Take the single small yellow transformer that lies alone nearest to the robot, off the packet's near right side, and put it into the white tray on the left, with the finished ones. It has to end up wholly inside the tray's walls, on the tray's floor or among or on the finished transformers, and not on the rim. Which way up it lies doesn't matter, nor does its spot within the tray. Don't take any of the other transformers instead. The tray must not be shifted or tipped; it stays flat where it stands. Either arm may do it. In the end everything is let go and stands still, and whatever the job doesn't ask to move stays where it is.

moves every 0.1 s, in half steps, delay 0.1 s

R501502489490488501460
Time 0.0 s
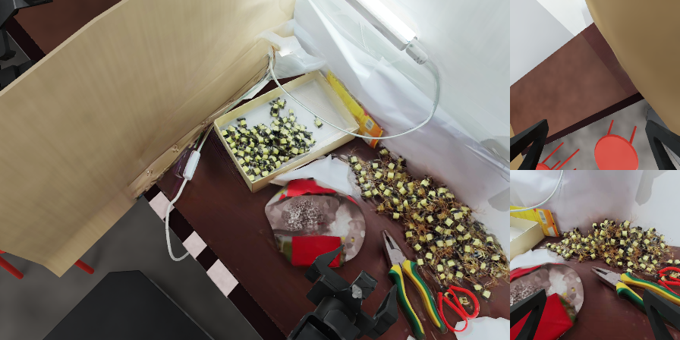C567 R546689287559535572577502436099e479688186 L433622350541582541522535409099e336591342

R496508474479474503460 L500504497
R510504460473470500460 L500504497
R513500457473470497469
R510504462475470498485
R511504467475470498500
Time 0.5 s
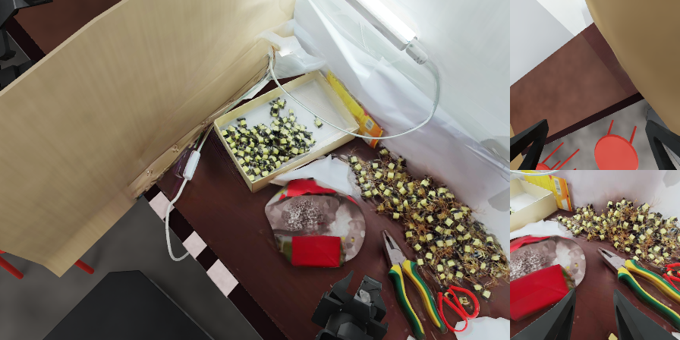C567 R544693281537554576591496458033e491683177 L433622350541582541522535409099e336591342

R515506468475470498500
R513512470475468498500
R513524470473470500500
R508532472472470501500
R507532475472470501500
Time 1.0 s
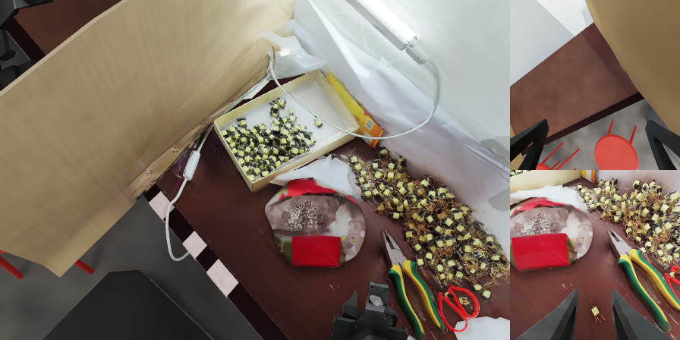C567 R545695275516569571599491486033e508674170 L433622350541582541522535409099e336591342

R509532474470470502500
R510532475470470502500
R511534477473470502500
R510534478476472503500
R513532478476478503500
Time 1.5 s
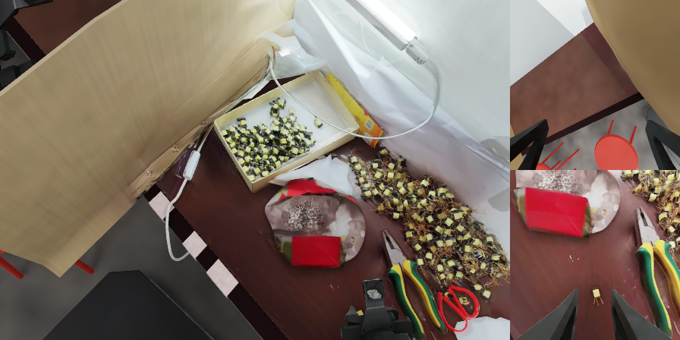C567 R545701271497582556598493516033e521666171 L433622350541582541522535409099e336591342

R510526481480482501500
R508516488487490501500
R507516486487492501500
R504518486487486501500
R507518486486484502500
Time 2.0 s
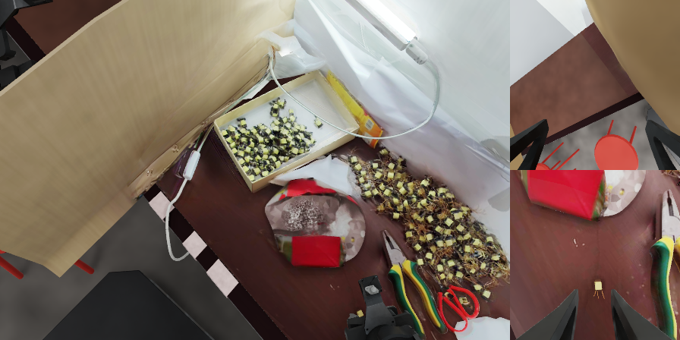C567 R544705270489588546596497529033e527662175 L433622350541582541522535409099e336591342

R510518484484486500500
R509514486489492499500
R508510488494498500500
R506506489
R505504488
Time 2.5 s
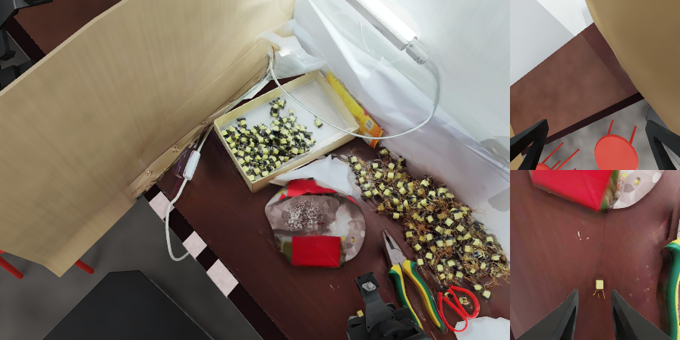C567 R545707269486591540594499535033e530660177 L433622350541582541522535409099e336591342

R506504489
R505504488
R503504492
R500504494
R499502498
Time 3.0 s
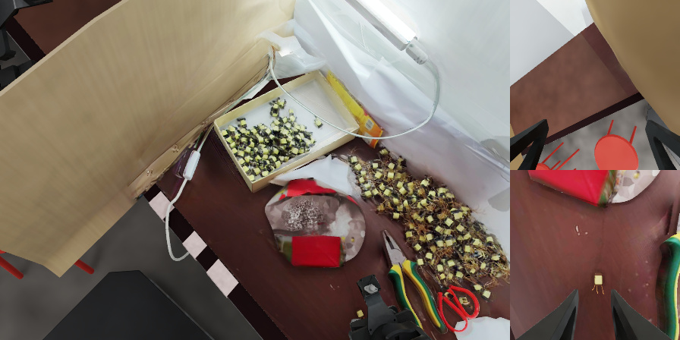C567 R546708268486591539594499535033e531659177 L433622350541582541522535409099e336591342

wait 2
R501508507497500500500
R501516513
R499512517497500500500
R494510521
R490510525500498500500
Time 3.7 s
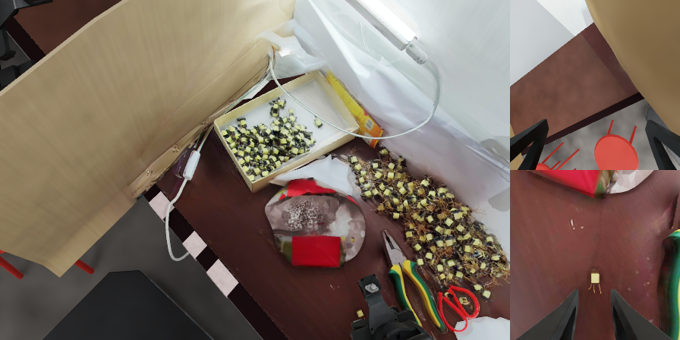C567 R547710268487592536594500535033e531659178 L433622350541582541522535409099e336591342

R493514522
R493508519
R492508515
R493508517
R490508516
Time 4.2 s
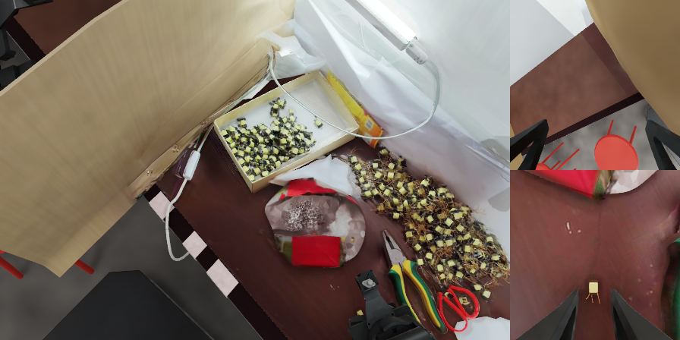C567 R547713269487593535594500535033e531660180 L433622350541582541522535409099e336591342

R492502515
R492500512501500502492
R494498511501500502492
R492498512501500502488
R492498512501500502494
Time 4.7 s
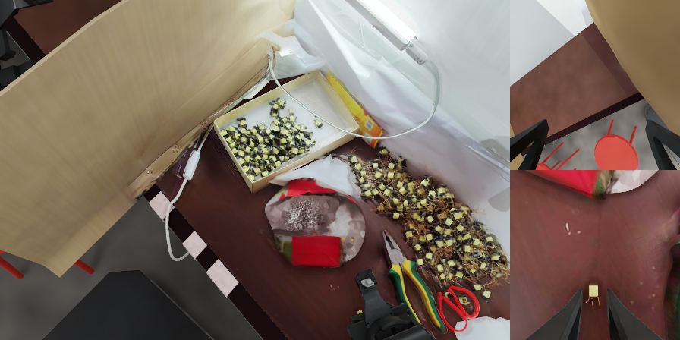C567 R547713270487593535594500535022e531661181 L433622350541582541522535409099e336591342

R494498511501498502490
R495500507501498502494
R501500502500500500492
hold
hold
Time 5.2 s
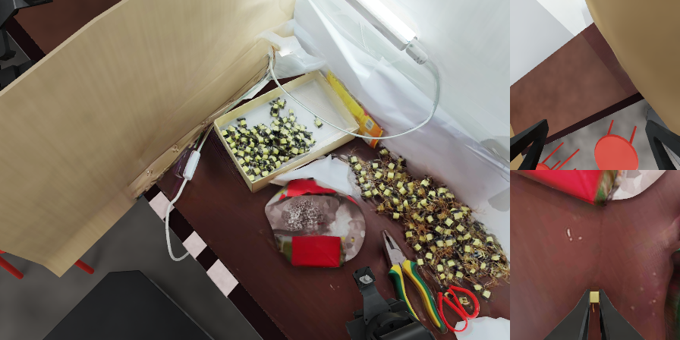C567 R546713271487593535594500535009e531661182 L433622350541582541522535409099e336591342

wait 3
R498486501500504500495
R500472503500510500495
R492444512503520497495
R486424523503530497506
R463420549506530498500
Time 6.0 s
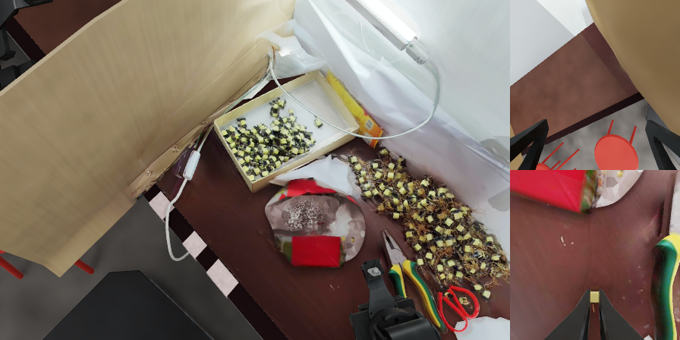C567 R548706272492593534598501522009e530662183 L433622350541582541522535409099e336591342

R441432570507530499500e493518538
R437450577507524499500e500514548
R446466566502516496500
R457470567506518498500
R450480568504514499500e500510561
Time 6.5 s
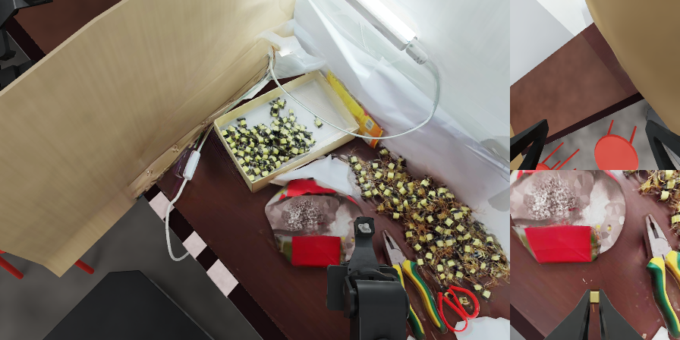C567 R537695288503593537600501492009e527667193 L433622350541582541522535409099e336591342

R453488565502514499500e509498562
R462488563500510494500
R454490566
R450500565e503494564
R462502560e513484560
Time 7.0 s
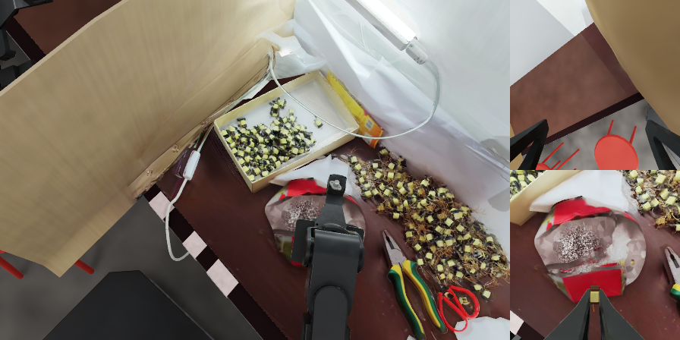C567 R526692304506592538598501483009e525670209 L433622350541582541522535409099e336591342

R469502556
R463504561
R457504564
R463504561e503478567
R468504560e507472566
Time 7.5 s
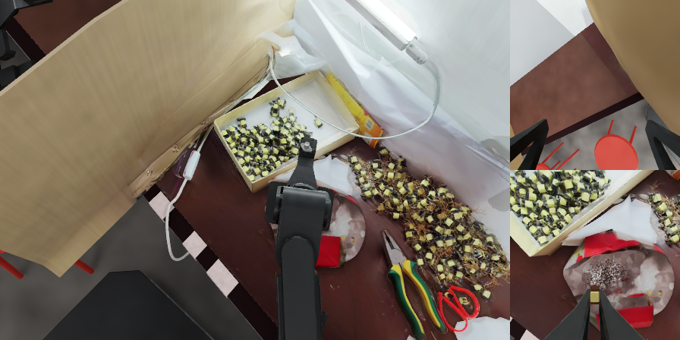C567 R516692320505592539599502483009e524668225 L433622350541582541522535409099e336591342

R472502556
R463504561
R459506562
R468504560e490474565
R470510560e492470563
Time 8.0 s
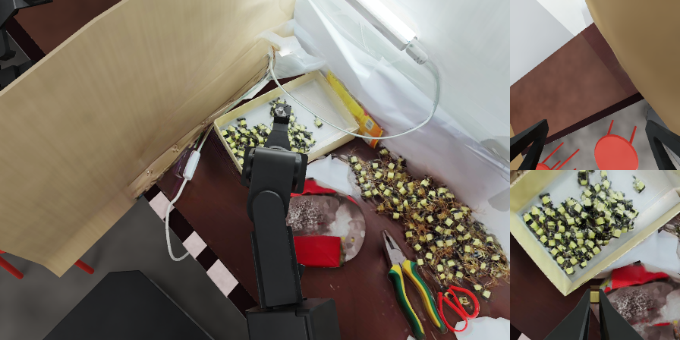C567 R507692335505592538599502484009e521664241 L433622350541582541522535409099e336591342

R473518558
R470526553
R475538535
R495542518
R505544506e501492510
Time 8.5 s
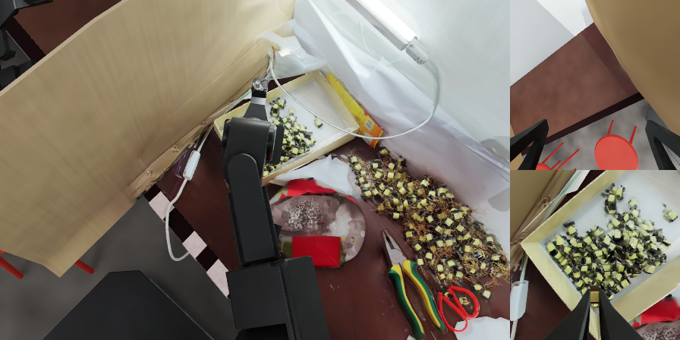C567 R500697347505592539599501484009e516660253 L433622350541582541522535409099e336591342

R503540503e502492509
R501526502
R506518500
R501516502
R500518500
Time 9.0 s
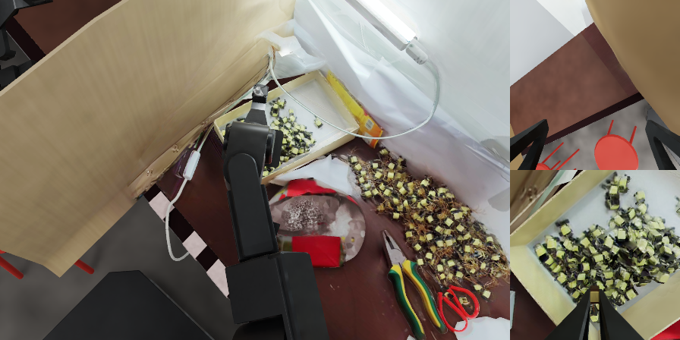C567 R500703348506592538599500483009e515659254 L433622350541582541522535409099e336591342

R500522497
R498522494
R498524494e506496500
R498516494e506494500
R505512490
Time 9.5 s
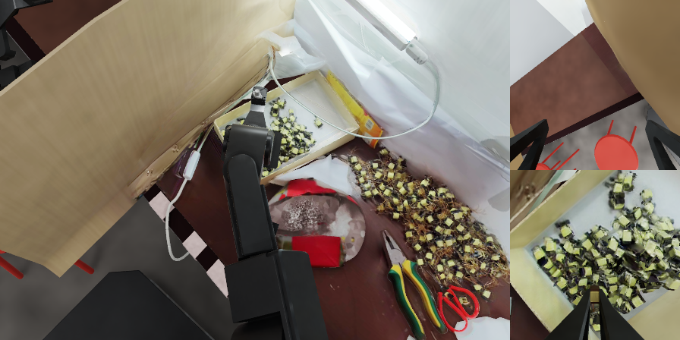C567 R498707348505593537599501485009e515659255 L433622350541582541522535409099e336591342

R513502497
R513500499
R514500498
R511500498
R507502496
R507502496
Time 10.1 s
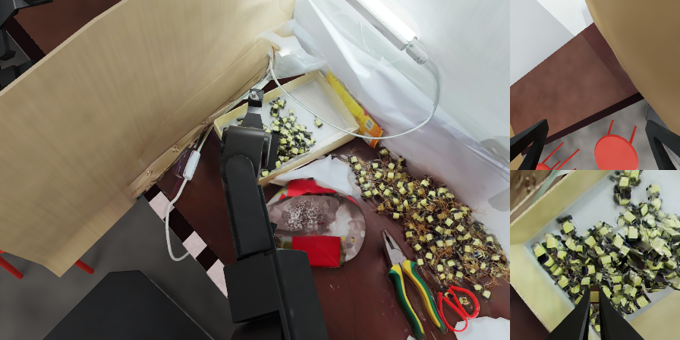C567 R499707348506593537599500485009e515659255 L433622350541582541522535409099e336591342

R507502496
R504502499
R502500499
hold
hold
R500500500500500500516
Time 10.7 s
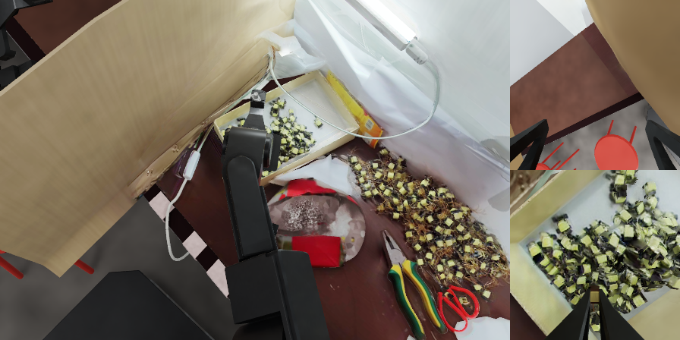C567 R500707348506593537599500484009e515659254 L433622350541582541522535409099e336591342

R498500501500500500516
R498500501500500500511
hold
hold
hold
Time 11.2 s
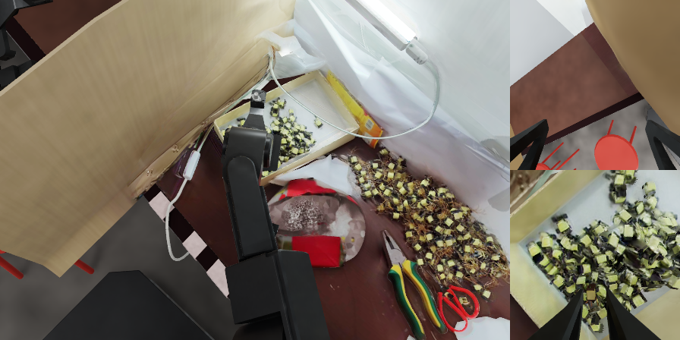C567 R500707348506593537599500484023e516658254 L433622350541582541522535409099e336591342

R499482498
R499464498
R499428496
R496402493
R494396481508498501500
R489404470507498502500
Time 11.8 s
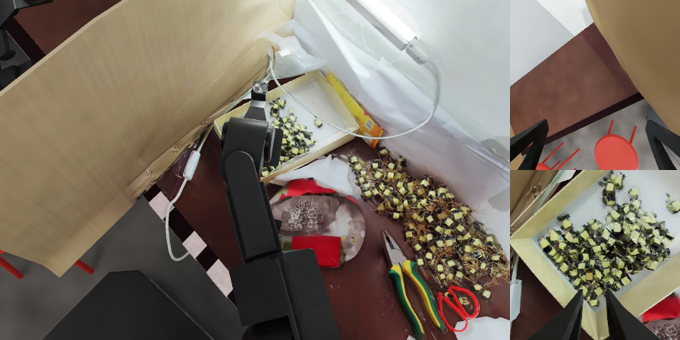C567 R500693344507593535598499482023e519656254 L433622350541582541522535409099e336591342

R490444477506496500500e532478488
R495472497507496499500e521480497
R497492500
R495502497
R493502495
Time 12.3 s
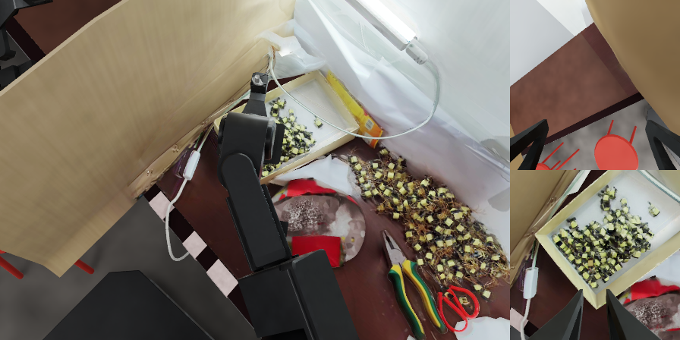C567 R500686342506593537599500483023e524653252 L433622350541582541522535409099e336591342

R493502495
R495502497
R499504498
hold
hold
